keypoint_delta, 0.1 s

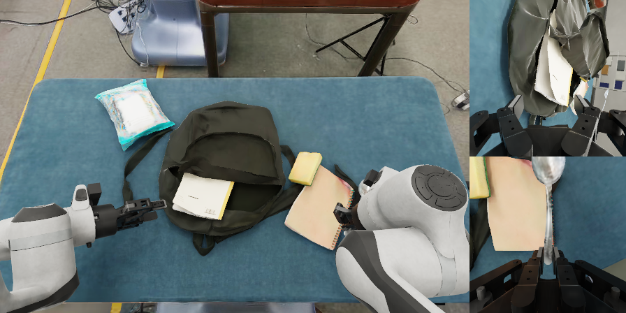R 266 707 116, 0 100 0, 86 0 -51, 12. L -211 755 169, 79 53 30, 49 -85 20, 68. Camera 851, -1 92 39, 100 1 0

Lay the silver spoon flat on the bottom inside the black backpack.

R500500500511500494490500506 L504503503500502501499502500
